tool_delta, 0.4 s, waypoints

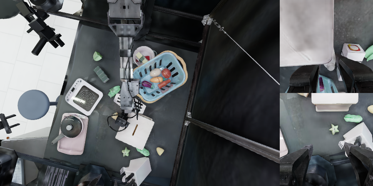R -129 524 -321, 16 91 39, 92 0 -39, 57. L -44 710 -12, 1 100 3, -92 0 40, 23. Camera 758, 0 100 4, 100 0 0

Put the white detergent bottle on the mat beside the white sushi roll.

R500500500 L504498498500502500477
